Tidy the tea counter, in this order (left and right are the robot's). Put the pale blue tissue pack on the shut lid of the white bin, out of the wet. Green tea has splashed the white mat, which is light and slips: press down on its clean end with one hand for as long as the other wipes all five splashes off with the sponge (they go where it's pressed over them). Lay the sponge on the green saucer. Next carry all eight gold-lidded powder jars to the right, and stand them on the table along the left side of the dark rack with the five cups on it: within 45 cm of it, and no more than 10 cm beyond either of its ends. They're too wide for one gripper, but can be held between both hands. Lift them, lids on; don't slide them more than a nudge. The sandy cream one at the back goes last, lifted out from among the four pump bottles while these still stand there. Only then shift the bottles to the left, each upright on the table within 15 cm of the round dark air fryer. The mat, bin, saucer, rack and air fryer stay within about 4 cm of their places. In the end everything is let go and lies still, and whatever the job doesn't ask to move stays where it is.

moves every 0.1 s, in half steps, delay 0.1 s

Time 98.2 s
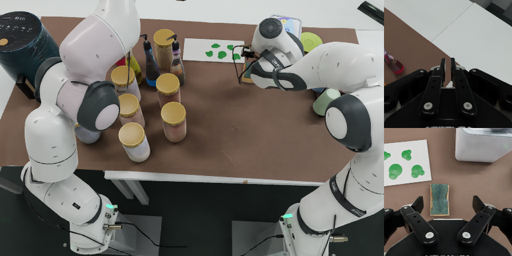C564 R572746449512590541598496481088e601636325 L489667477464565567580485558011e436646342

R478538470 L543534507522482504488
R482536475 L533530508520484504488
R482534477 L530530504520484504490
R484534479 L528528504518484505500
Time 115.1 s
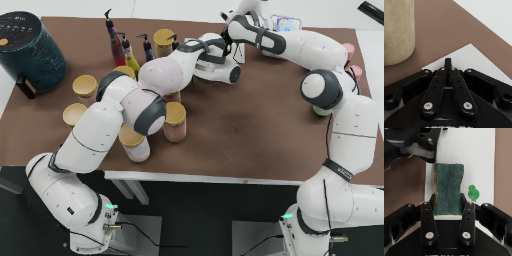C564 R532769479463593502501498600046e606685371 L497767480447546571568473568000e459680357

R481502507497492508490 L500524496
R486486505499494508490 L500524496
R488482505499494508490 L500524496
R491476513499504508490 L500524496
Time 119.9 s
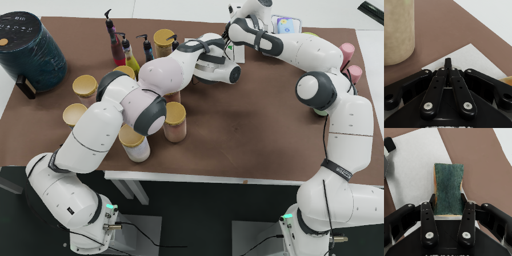C564 R534769493459589521544499590046e606688372 L497767480447546571568473568000e459680357

R583524456493524488490 L500524496
R583524454493526490490 L500524496
R581524454493526490490 L500524496
R583524454493526492490 L500524496
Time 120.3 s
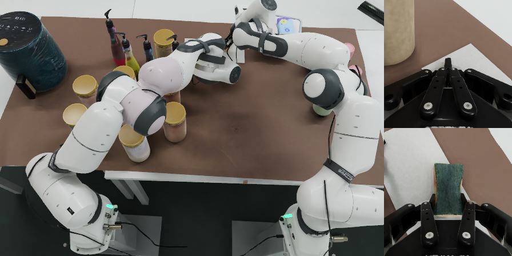C564 R540769492462589525554499584046e609682370 L497767480447546571568473568000e459680357

R585522452493526492490 L500524496
R587524451493526492490 L500524496
R586524449491526493490 L500524496
R580524450491524493490 L500524496
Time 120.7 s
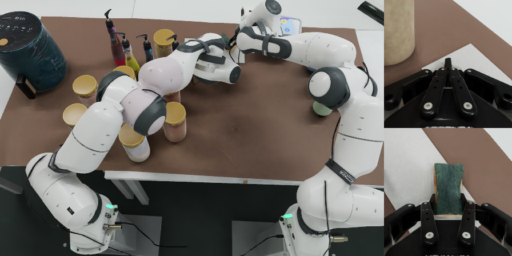C564 R547769491466589529563499577046e611676368 L497767480447546571568473568000e459680357

R577524450493524492490 L500524496
R563522455493518492490 L500524496
R551522458493512492490 L500524496
R541500461494508494490 L500524496
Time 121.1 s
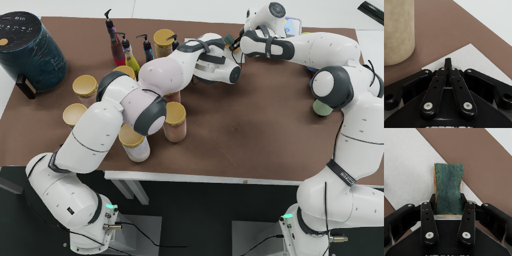C564 R552769489469590532570499571046e613672366 L497767480447546571568473568000e459680357

R537478463494508494490 L500524496
R541434459496514496490 L500524496
R545392455496522496490 L500524496
R556358442498536496490 L500524496
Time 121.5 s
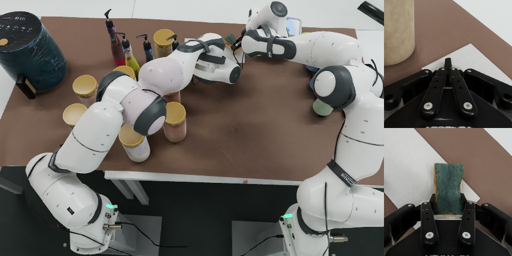C564 R554766489470590532572500569046e613669364 L497767480447546571568473568000e459680357

R565342427498546496490 L500524496
R559386427498536494490 L500524496
R566398423498538494490 L500524496
R570402423500544498490 L500524496
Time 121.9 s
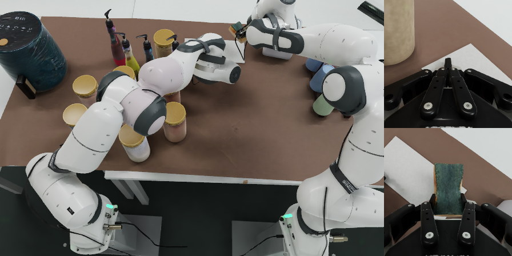C564 R558745485475589538583500556046e612656354 L497767480447546571568473568000e459680357

R567414431500542498490 L500524496
R562420437500538498490 L500524496
R548448446500526498490 L500524496
R537474457498518498490 L500524496
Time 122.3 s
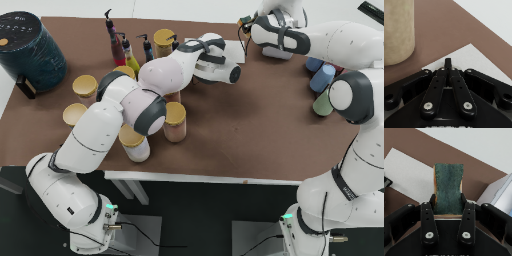C564 R564732480482589542592500540046e611647344 L497767480447546571568473568000e459680357

R530492466498510498490 L500524496
R526500472498508498490 L500524496
R524500476498508498490 L500524496
R522496476500506498490 L500524496
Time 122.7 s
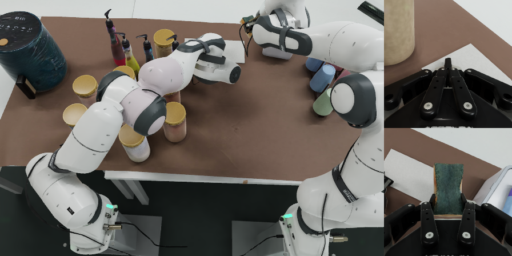C564 R566731478483589542593500537046e610644341 L497767480447546571568473568000e459680357

R518494479 L500524496
R513492483 L500524496
R507494489 L500524496
R504496496 L500524496
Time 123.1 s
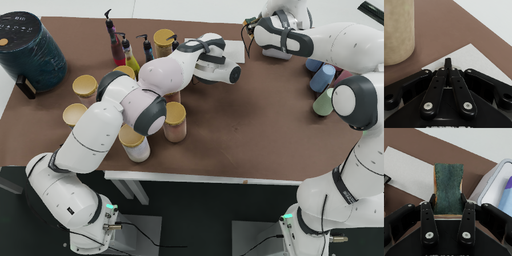C564 R568730475485590542594499535046e610643339 L497767480447546571568473568000e459680357

L500524496
R498504506 L500524496
R496504506 L500524496
R496502506 L500524496
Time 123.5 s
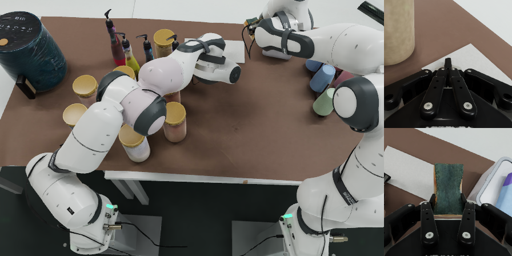C564 R569730474486589542594499535046e610642338 L497767480447546571568473568000e459680357

R496502506 L500524496
R496502506 L500524496
R496502506 L500524496
R496502506 L500524496
R496502506 L500524496
R510486505 L500504496
R526470504 L500484498
R563448505498496500490 L502454498
R596430503498494498490 L504426498496502498500
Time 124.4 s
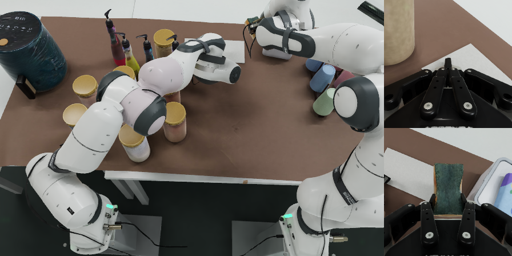C564 R570729475485589543594500534046e611641337 L497767480447546571568473568000e459680356

R610432500496494496490 L514406495494504498514
R608442496496494494490 L523392490490508501506
R596454495496494494490 L531392484486510503500
R562470493496494496490 L525416480486508503493
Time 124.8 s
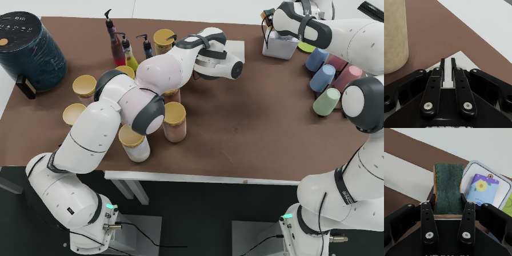C564 R587720478484589543594500535046e614640335 L500758482449546573570472566009e458677355

R562478497496494498490 L528420474482510503509
R566482499496494498490 L534420467480512503508
R581484504496494498490 L542412465478516506508
R566486503496494498490 L534422467480514503500
